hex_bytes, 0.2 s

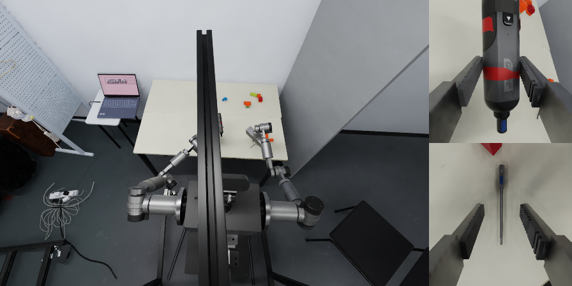R 317 1295 721, 18 96 22, 65 5 -76, 35. L 43 1212 799, 58 52 63, 75 -65 -16, 35. Camera 1338, 0 87 48, 100 0 0

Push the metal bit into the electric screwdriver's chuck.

8038028028008008009DA800800800800800800FFF
